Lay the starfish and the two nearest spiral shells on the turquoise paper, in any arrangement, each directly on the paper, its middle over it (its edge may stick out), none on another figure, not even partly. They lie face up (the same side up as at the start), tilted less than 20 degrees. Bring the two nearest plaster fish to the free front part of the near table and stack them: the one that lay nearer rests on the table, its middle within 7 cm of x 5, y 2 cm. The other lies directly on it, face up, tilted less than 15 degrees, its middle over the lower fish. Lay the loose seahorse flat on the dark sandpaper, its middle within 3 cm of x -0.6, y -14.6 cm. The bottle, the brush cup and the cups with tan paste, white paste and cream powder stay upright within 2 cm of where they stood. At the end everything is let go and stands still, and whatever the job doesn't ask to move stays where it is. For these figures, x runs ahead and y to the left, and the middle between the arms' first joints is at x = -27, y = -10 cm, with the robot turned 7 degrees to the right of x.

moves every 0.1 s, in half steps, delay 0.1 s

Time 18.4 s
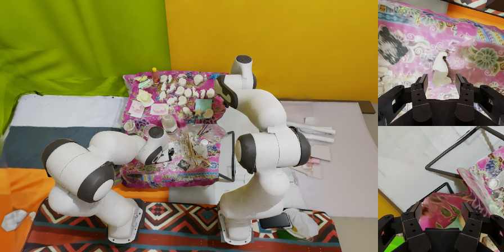C561 R562746425501600500432501426062e563645311 L464794357500600499402499479045e423642299

L504548502
L502534502
L502520502
L500516502
L502512502
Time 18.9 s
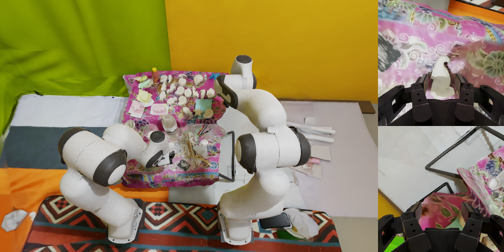C561 R562746425501600500432501426062e563645311 L464802357500600500402500479045e428645308

L502506502
hold
hold
hold
L500500500500500500460
L500500500500500500460
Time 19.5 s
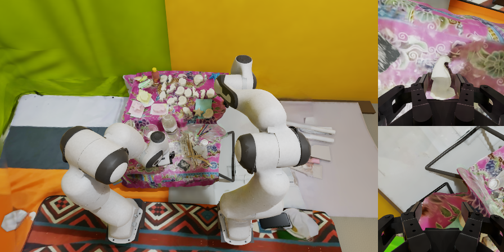C561 R562746425501600500432501426062e563645311 L464803357500600500402500479042e429645309

L500500500500500500460
L500500500500500500467
L500500500500500500470
L500500500500500500470
L500480500500500500470
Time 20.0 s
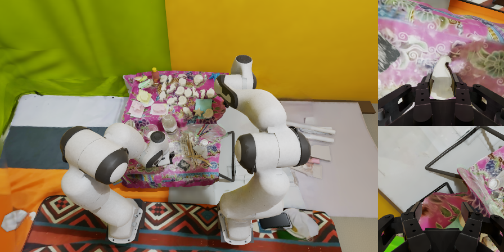C561 R562746425501600500432501426062e563645311 L464803357500600500402500479030e428645307

L500460500
L508442496500496500490
L514442493500490500490
L547466486500482500490
L575484482500476500490
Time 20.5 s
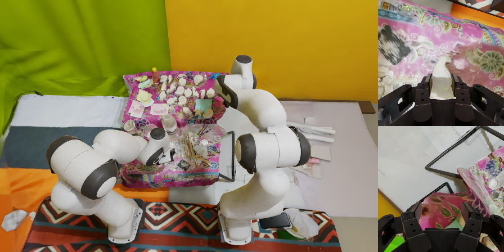C561 R562746425501600500432501426062e563645311 L468791357500600500404500472030e425643299

L605496475498470500490
L611500475498464500490
L591508482500472500490
L569518485500480500490
L530536493500488500490
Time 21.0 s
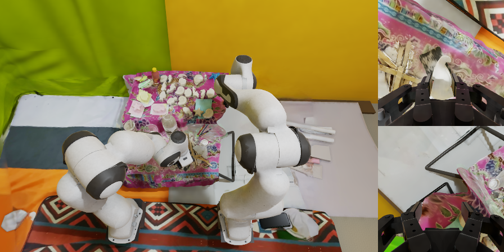C561 R562746425501600500432501426062e563645311 L492793351500600500415500448030e432645303

L514546499500494500490
L502542500
L502530504
L504514502
L502510500
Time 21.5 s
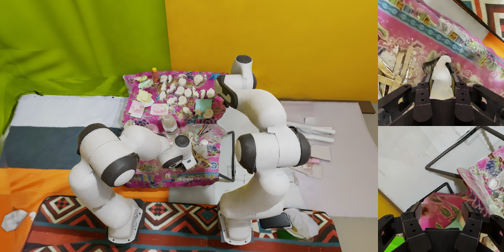C561 R562746425501600500432501426062e563645311 L493801351500600500416500446030e437648310

L502506500
hold
hold
hold
hold
L500500500500500500514
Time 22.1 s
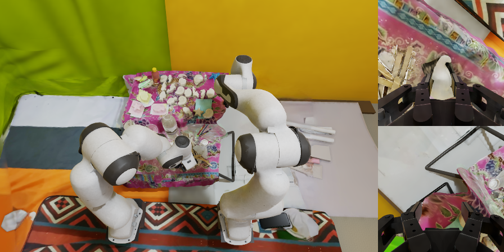C561 R562746425501600500432501426062e563645311 L493802351500600500416500446030e438649311

L500498500500500500511
L500498500500500500511
L500498500500500500505
hold
hold
